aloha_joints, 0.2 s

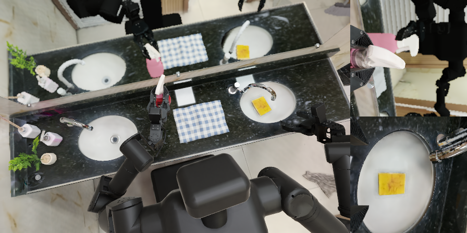R joints 63 -36 -64 -127 -34 50 44, 240 -545 96, 54 14 -83, 26 -96 0, 97. L joints -6 33 -30 -143 43 41 43, 474 63 234, 95 -26 -20, -26 -97 0, 33. Camera 155 65 1029, 22 -5 -97, -21 -98 0
[-0.099, 0.580, -0.525, -2.504, 0.756, 0.708, 0.750, 0.30, 1.095, -0.628, -1.121, -2.225, -0.591, 0.865, 0.771, 0.90]

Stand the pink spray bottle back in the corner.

[-0.098, 0.558, -0.502, -2.522, 0.744, 0.728, 0.740, 0.14, 1.095, -0.628, -1.121, -2.225, -0.591, 0.865, 0.771, 0.89]
